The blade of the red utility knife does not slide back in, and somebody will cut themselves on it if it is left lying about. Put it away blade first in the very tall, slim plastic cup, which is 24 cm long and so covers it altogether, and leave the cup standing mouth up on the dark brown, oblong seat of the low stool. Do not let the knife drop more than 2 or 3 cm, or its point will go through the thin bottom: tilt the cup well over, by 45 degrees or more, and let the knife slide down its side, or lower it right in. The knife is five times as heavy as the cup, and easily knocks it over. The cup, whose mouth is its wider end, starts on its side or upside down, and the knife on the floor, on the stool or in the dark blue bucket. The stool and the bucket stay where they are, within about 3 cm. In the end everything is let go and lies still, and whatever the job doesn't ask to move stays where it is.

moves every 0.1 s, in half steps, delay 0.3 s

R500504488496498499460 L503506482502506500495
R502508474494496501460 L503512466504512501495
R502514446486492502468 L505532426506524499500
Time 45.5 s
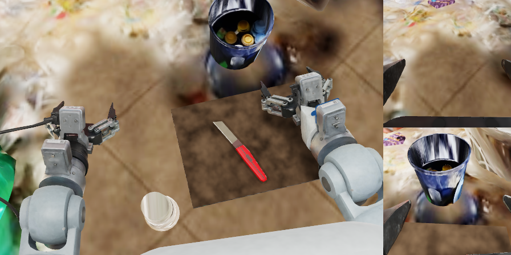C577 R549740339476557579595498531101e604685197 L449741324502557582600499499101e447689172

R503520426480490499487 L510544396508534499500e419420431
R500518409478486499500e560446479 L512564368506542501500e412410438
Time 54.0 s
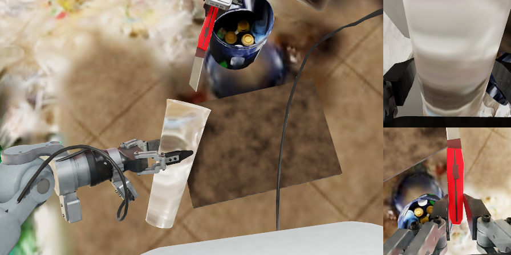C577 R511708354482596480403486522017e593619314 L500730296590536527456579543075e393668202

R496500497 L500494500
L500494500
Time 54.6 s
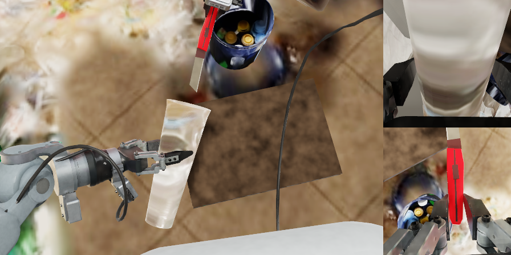C577 R511708354482596480403486521017e593619314 L500730296590535527456579543075e393668202

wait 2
R498504490
R497508481498502498490
R494518461e500478500
R488526446497502495490e500476502
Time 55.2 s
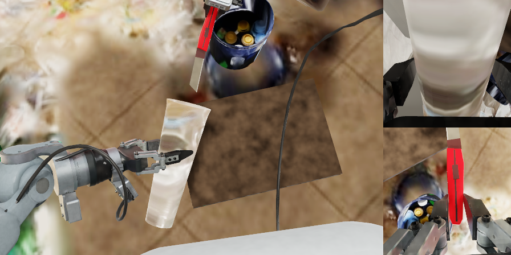C577 R511708354482596480403486521017e593619314 L500730296590535527456579543075e393668202

R488532431495500493490 Le491490509
R483534425495500493490 Le488488510
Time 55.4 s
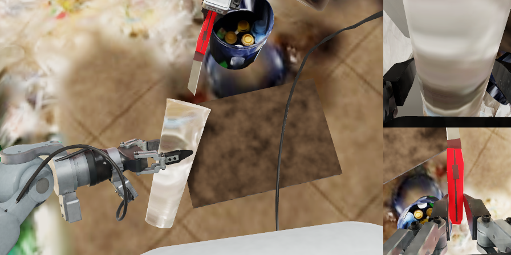C577 R510709351482596480403487522017e593618314 L500730296590535527456579543075e393668202

R482536420495500493490
R481536422495500495490e490492502
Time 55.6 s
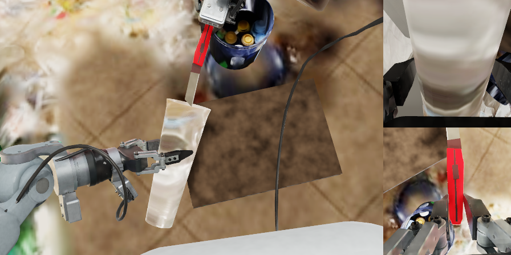C577 R509712346484596479403489523017e593617314 L500729296590535527456579542075e392668202

R483536423497500495490e487490504
R487534423497500493490
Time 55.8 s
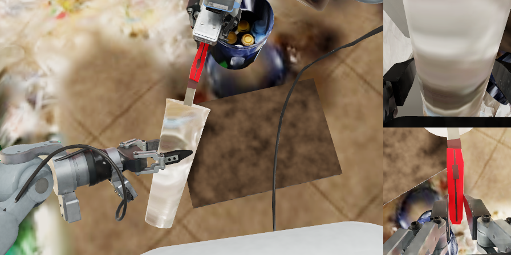C577 R507715338486596477403491524017e593617314 L500729296590535527456579543075e392667203

R485532427495500493490
R484530431495500495490 Le490488511
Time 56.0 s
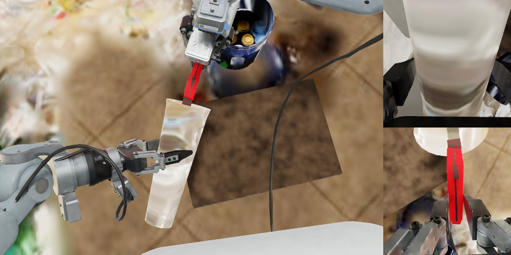C577 R505719331487596476403493525017e592617314 L500729296590535527456579543075e392667203

R489522450 Le490488511
R495514467
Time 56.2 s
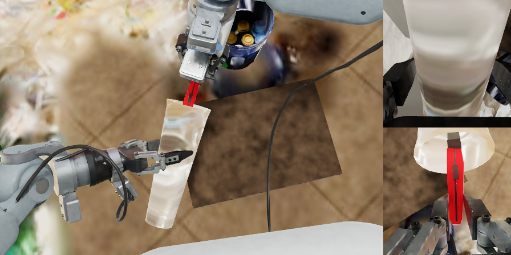C577 R503722324489596475403495526017e591617315 L500730296590535527456579543075e391666203

R498508486498500498524e491494503
R499504494498500498524e491492503
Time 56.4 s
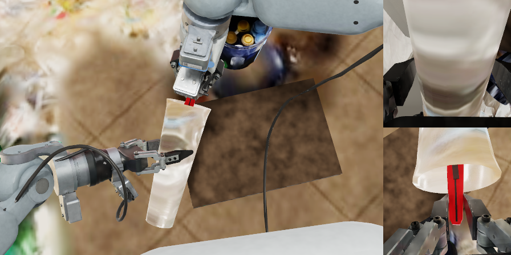C577 R502724318490596474403497526017e589618315 L500729296590535527456579543075e391666204

R500500502500500498521
R501500504502502500507
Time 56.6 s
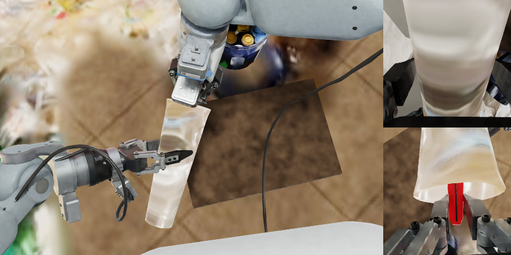C577 R501726315490596473403497526018e589619315 L500729296590535527456579543075e390665205

hold
hold
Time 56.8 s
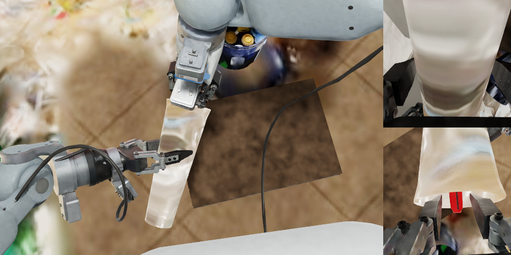C577 R501726314491596472403498525036e588618315 L500730296590535527456579543075e390665205

hold
hold
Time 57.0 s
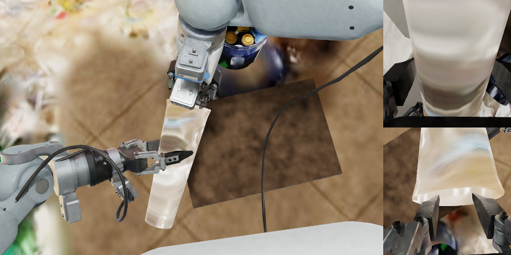C577 R501726315491596473403498526040e588618315 L500730296590535527456579542075e390665205

R501496504 L500500500504500499490
R503494509 L500500500508500499490
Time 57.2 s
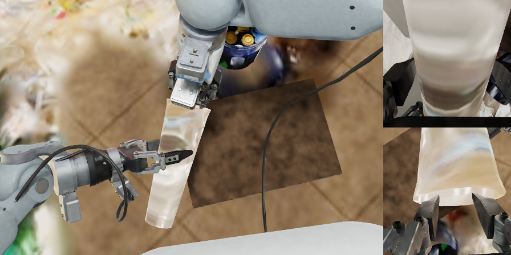C577 R501726315491596473404498526040e588618315 L500730296590535527456579542075e390665205

R507484519 L500504498514500498490
R510474530 L500502498521500493490
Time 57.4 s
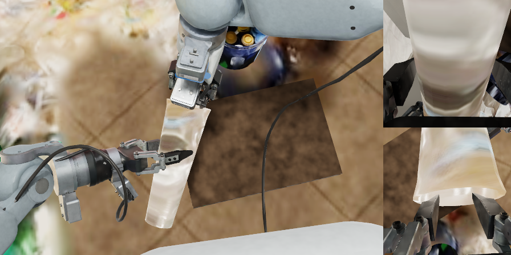C577 R501726315491596473404498526040e588618315 L500729297590535527456579543075e390665205

R508468542 L498506498526500492490
R508466542e496466501 L500506498528500492490
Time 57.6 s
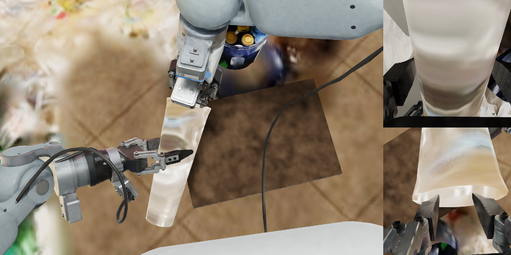C577 R502725315491596473403498526040e589617315 L500729297590533528457577546075e390665204

R510466544e494462501 L501506496528500492490
R513466546 L501504496528498492490
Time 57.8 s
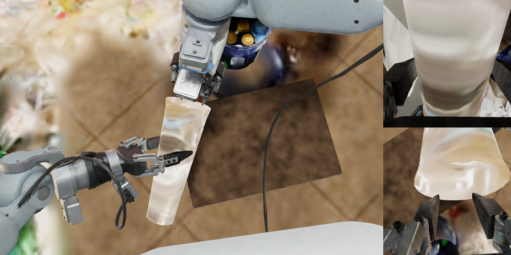C577 R503722318491596473403498526040e589616315 L500728297591528531459574553075e391666203

R512472538 L506494503529498492490
R509476534 L515482508534498491490
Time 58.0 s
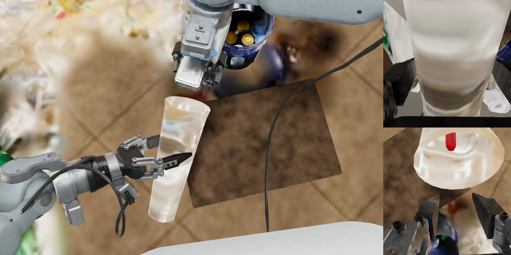C577 R503719322490596473403498526040e589613315 L500728297592522534461569561075e392667202

R506482527e490474500 L529460523540496490490
R503488521e488472500 L540448530542494490490
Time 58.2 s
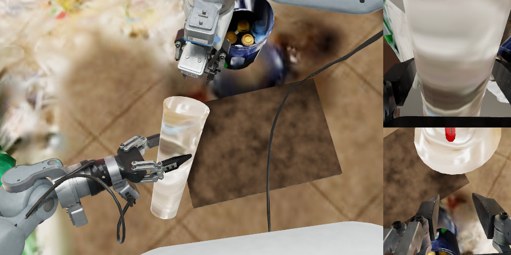C577 R505716326491596473403498526040e589610315 L500728297592515536463563568075e394669201

R506494517 L551446538548494489490
R504496513 L554452543550494487490
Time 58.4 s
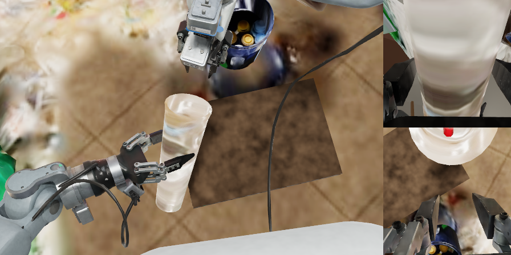C577 R505714328491596473403498526040e589609315 L502725299592507539464555575075e396672201

R502496512 L555476539548494487490
R502498510e488482502 L555496535546494491490
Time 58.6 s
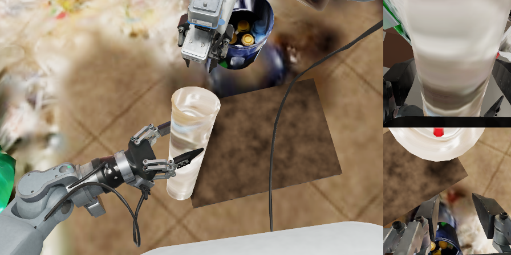C577 R506712330491596473403498526040e588606315 L507719302591498541464543583075e400676202

R502498510e486478502 L554518530542496492490
R504496513 L550526530540496492490
